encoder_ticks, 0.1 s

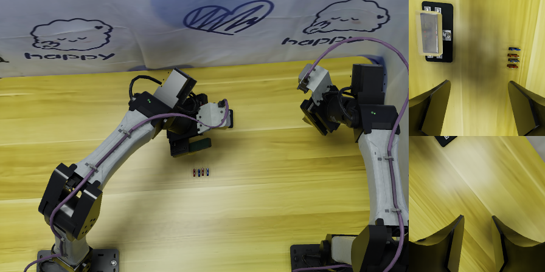R joints -3 84 72 -51 -34 -47, 327 -252 171, 39 55 -74, 80 -60 -2, 35. L joints -36 110 86 -48 27 45, 297 26 93, -4 -53 -85, -99 -6 8, 78. Camera -21 2 1338, 25 -1 -97, -2 -100 0
2016,3004,2862,1463,1658,1509,35,1639,3294,3028,1498,2355,2558,78

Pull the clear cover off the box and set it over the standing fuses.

2040,3110,2908,1466,1546,1355,36,1715,3268,2958,1688,2548,2604,86
